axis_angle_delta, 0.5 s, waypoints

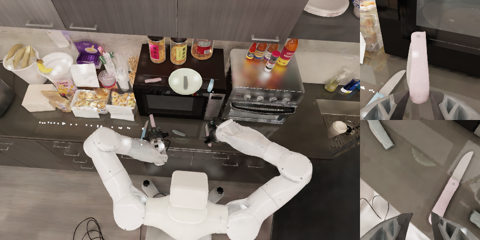R 447 -108 100, 26 27 -93, 63 -77 -5, 19. L 496 221 75, 82 27 -50, 34 -94 4, 20. Camera -84 34 1216, 50 3 -87, 10 -100 2

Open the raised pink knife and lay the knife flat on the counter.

right position: -0.2 3.2 6.9; rotation: 0.07 -0.07 1.00 15.8; gripper: 1.9
left position: -3.4 -1.4 4.0; rotation: 0.60 -0.52 -0.61 34.1; gripper: 0.0
